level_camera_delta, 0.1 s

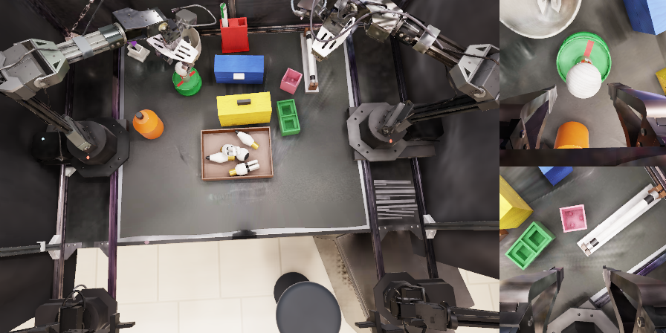R 204 777 480, -12 99 8, 59 0 81, 40. L -226 886 500, -2 100 0, 88 2 -47, 56. Camera 1020, 0 98 19, 100 0 0

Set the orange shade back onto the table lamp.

R500500500500500500501 L492472488502506498501
